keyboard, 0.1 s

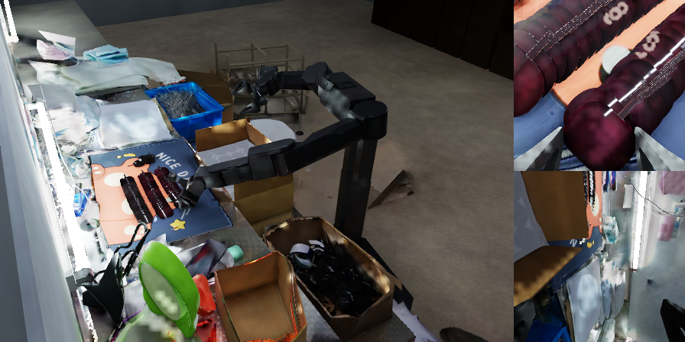R -81 879 1801, -87 37 -34, -35 -93 -12, 99. L -278 1098 1397, -49 84 23, 23 -14 96, 57. Camera 1116, 0 56 83, 100 0 0

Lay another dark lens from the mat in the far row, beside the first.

L> a2 r1 s1 x4
